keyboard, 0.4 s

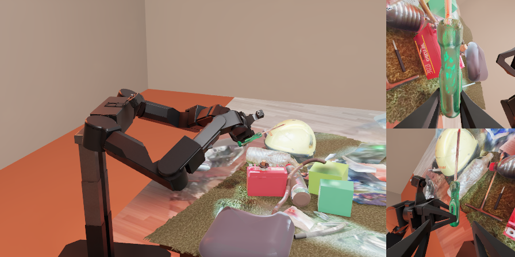R 221 607 1642, 42 50 75, 37 67 -65, 55. L 217 686 1714, 37 42 -83, -35 -76 -54, 24. Base. Camera 853, 0 34 94, 100 0 0

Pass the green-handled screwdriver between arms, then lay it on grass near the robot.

R> d5 f5 w9 L> d1 r4 s1 k2 l1 x14
